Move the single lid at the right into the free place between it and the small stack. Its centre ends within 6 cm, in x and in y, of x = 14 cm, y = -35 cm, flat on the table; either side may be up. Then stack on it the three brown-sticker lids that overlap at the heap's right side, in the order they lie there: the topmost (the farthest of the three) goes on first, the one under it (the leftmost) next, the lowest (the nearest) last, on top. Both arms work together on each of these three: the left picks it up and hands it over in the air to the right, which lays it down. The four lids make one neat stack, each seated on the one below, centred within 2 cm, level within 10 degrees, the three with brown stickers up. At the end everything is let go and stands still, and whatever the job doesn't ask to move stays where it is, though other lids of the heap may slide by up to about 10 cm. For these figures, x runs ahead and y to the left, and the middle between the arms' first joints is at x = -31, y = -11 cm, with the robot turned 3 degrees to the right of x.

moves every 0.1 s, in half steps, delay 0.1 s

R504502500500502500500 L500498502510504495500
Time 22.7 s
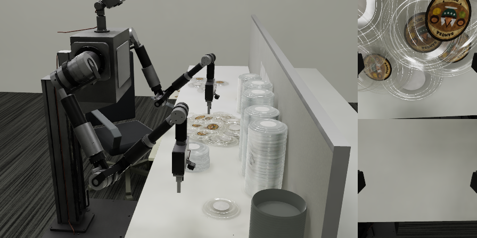C520 R505688591499600500487500401082e441674588 L546684798500600499487499401083e480668814

R510506503500504500500 L500498504517506490500
R519508504500510500500 L496498502534512480500
R525508505502514500500 L497496506547518473500
R533512505502520500500 L494496505561524466500
R541516506500524500500 L495494507570528461500
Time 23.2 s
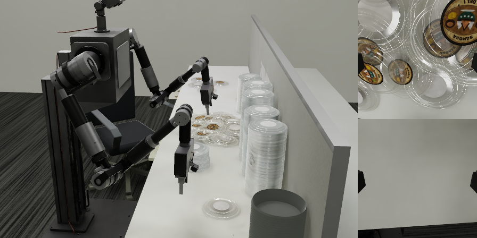C520 R511691590498600500473499404082e445673591 L546682799528588539478545413083e477668823

R545516505500524500500 L490496505570532461500
R547516507502526498500 L488494505568534459500e474500555
R547516507502526498500 L486496505566538459500e462504558
R547518507502526500500 L482500504564542461500
R547518505502526500500 L479502506560548462500
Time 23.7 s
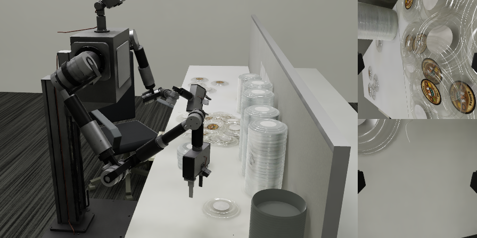C520 R523695590499600500450499414082e452671597 L544678800573533560487593464083e467667842

R547516507502526500500 L479502506555554464500e383508594
R547516507500526500500 L467512509542556474500e383482617
R549516507500526500500 L463516512530558481500
R549516507502526500500 L463518512517564492500
R549516505502528500500 L463518510508568503500e465370650
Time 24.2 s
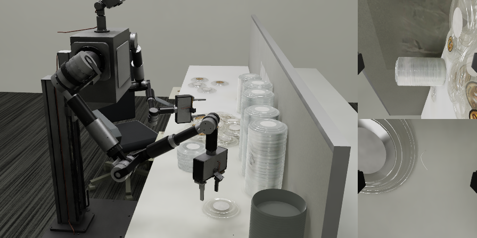C520 R535699590499600499431499428082e459668602 L538680800598502521499600495083e452655867

R547518507502528500500 L459518512505568508500e486344636
R547518507500526498500 L459520512503570508500
R545516507500524498500 L469524507505564510500
R543516508502524500500 L476526504509558509500
R537512506502520500500 L491526495507540511500e505426526
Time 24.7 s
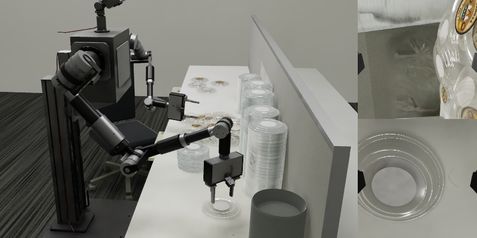C520 R547703590499600499415499448082e466663606 L529685799591509460491600501083e453622893

R531510507502516500500 L505530489507522513500e487468513
R521508506500510500500 L519524486503508510500
R515506505500506500500 L533514487
R507504505 L523506492
R503504506 L508502497e486512499
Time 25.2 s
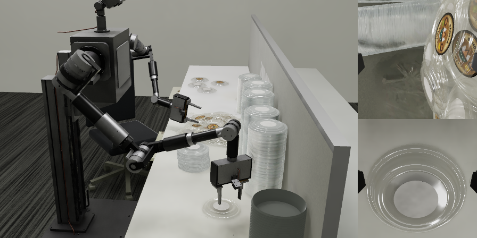C520 R552704590499600499410499456082e470660607 L533690796586516451485599506083e453616895

R500504504 Le486506501
R498502504
R500502504
R500504504
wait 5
R500504498 L510506523498490498500
R502508498 L521514546498482498500
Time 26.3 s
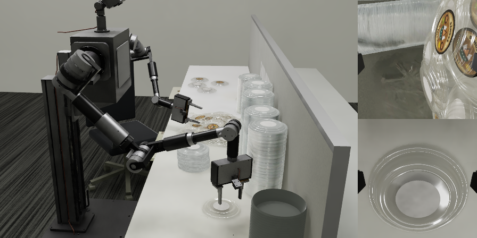C520 R552704590500600499410499456082e470660608 L534691798587515454486599505083e451619895

R502518496 L523522546498482500500
R503524494 L524522538496484500500e467532493
R503532492 L522516518498490500500e467532493
R503536490 L519512506
R501536490 L524504496
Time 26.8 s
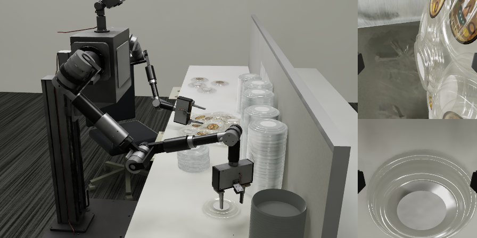C520 R554712589500600499410500456082e470661607 L540696806592515464485599501083e447625893

R501534492 L529500491
R500528496 L531498489
R500524498 L531498489
R500518498 L531498489
R500514500 L531498487
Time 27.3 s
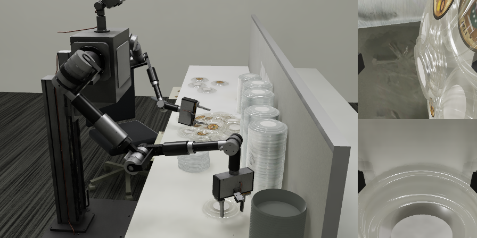C520 R554718588500600499410500456082e469661607 L547696803592515464485599501083e448628892

R500506500 L519498492
L506496497
L500500500
hold
R493500513 L499494488500508496460
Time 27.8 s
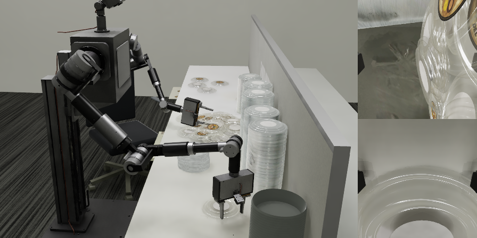C520 R554718588500600499410500456082e468662608 L549696802592515464485599501083e449629891

R487500528 L496488478499518494460
R475502551 L495486474499524494460
R465502572 L497484474499526492460
R460502583 L500484476499526492467
R460502585 L501486474499524492483
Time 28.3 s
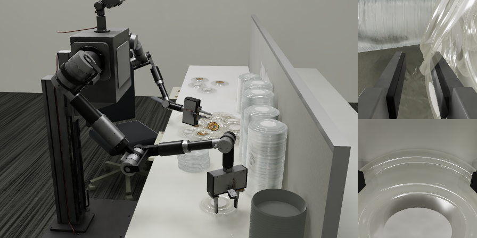C520 R547718604500600499410500457082e461667616 L548691794582507444492600502002e452626891

R461502586 L504490476501518494500e504502498
R459502587 L504492478502514496500e498508496
R460502585 L504492481500506498500
R462502580 L504492483
R472502561 L501484488496500496499
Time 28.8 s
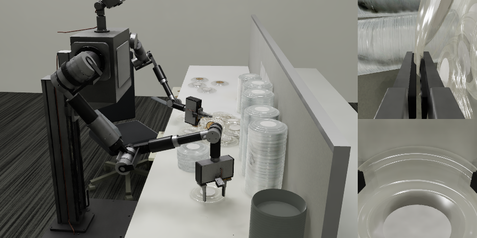C520 R538718623501600499410500457082e453670626 L548690790577507437494600504002e454625891

R480502542 L499474492493500493499
R492486517e497504488 L497468492493500491499
R500472500e509502475 L495464492493500491499
R503452490 L497468492493500491499
R502432496 L497472494493500493499
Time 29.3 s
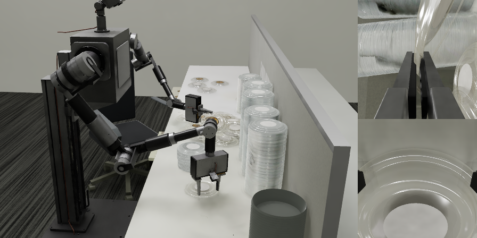C520 R534712628499600500410499456082e452671627 L548681788578495437503600496002e453626891

R502456500 L498486498
R504488500
hold
hold
hold
R500488504508498497488 L499494492500498498499
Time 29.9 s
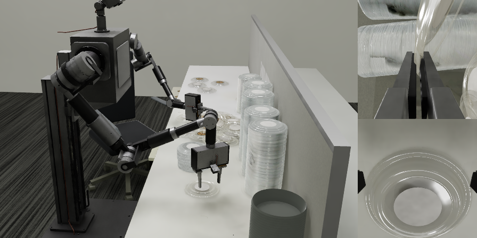C520 R535707627500600499410500457082e454670627 L548680787577494437504600495002e453628890

R500476504516494494488 L499490486498498496499
R501452508529486489500 L495482472493496495499
R501432512539482484500 L494478462493494495499
R502418524546480477500 L490472445490492497499
R502410536552478475500e503500490 L487468433486490497499
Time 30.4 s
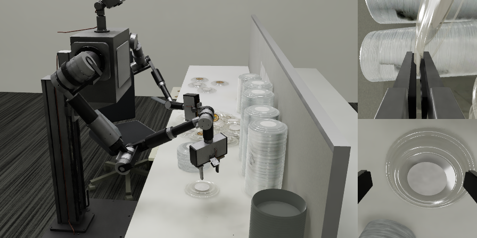C520 R536690634512593535420530447071e453670627 L546674777580486442510599490002e449638884

R502412554551478471500e496500504 L486470423482490500499
R501418566547482469500 L485472417480490504499
R499424589543486467500 L485474415481490506499
R499428603539488466500 L483476415479490508499
R496434613537488468500e453510549 L485480415479490510499
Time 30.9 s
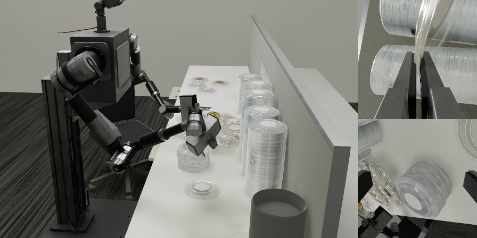C520 R536671652526568568441567455071e449670634 L543667758585481452508597476002e443656870

R496438617535490468500e444514540 L485482415479490512499e472578406
R494444615533492466500 L486484419479492512499
R492442617533492466500 L486486421481492512499
R493446609531492471500e445504536 L487490437485494510499
R494450597530492475500e453510515 L489490449487496507499
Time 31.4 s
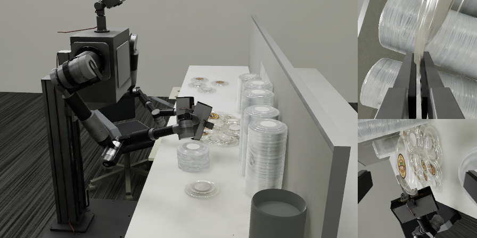C520 R535652685537530588473594480070e436671647 L539663736591483462500591459002e435674848

R495472565518494484500 L494494464490496505499e468526443
R496482543511496489500 L497496474494496505499e467520453
R498490522505498493500e491508487 L499500490
R499498506e496512478
R498504498
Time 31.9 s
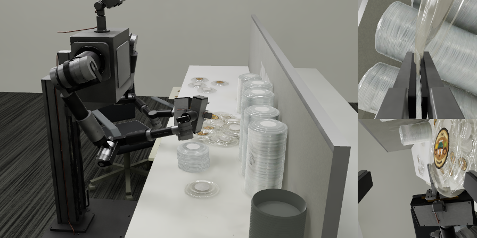C520 R535649693537520591481597486070e430672649 L539663732592484464499590456002e431678838

hold
hold
hold
hold
R500514504508500499478
